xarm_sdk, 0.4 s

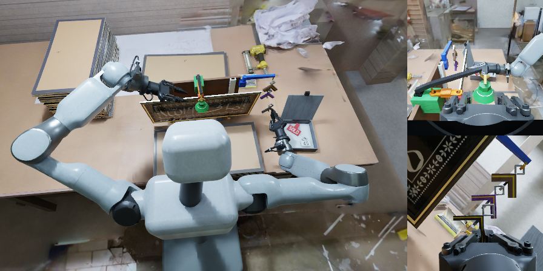R 501 -467 146, 100 6 3, 2 -71 71, 9. L 426 -7 423, 0 -87 -50, -100 0 0, 41. Camera -193 -37 1215, 47 -3 -88, -9 -100 -1
right.set_servo_cartesian([500.9, -467.3, 146.0, 87.5, -45.1, 95.0])
right.set_gripper_position(81)
left.set_servo_cartesian([425.7, -6.6, 423.1, -179.5, -60.0, -90.5])
left.set_gripper_position(386)

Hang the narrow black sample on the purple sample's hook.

right.set_servo_cartesian([512.8, -465.5, 147.6, 84.7, -45.2, 96.9])
right.set_gripper_position(0)
left.set_servo_cartesian([426.7, -5.4, 424.2, -179.5, -60.0, -90.5])
left.set_gripper_position(388)
